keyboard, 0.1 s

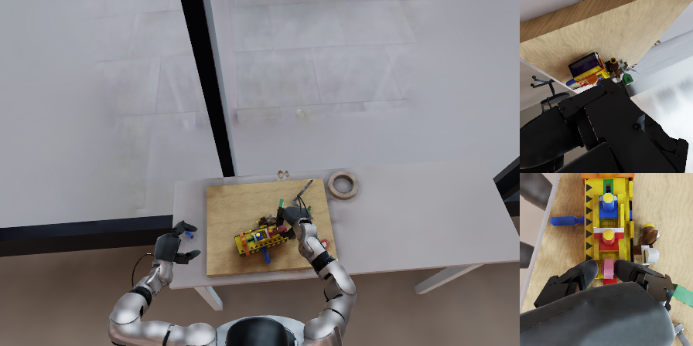R 46 1095 402, -45 87 -18, -31 3 95, 18, tips -11 64 126, -11 90 123, -47 34 57. L -221 1019 343, 87 39 30, -12 -41 90, 54, tips 30 45 122, 32 108 127, 51 33 44. Camera 1173, -2 87 49, 100 2 0

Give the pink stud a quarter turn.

R> z9 index 0 1 0 L> z6
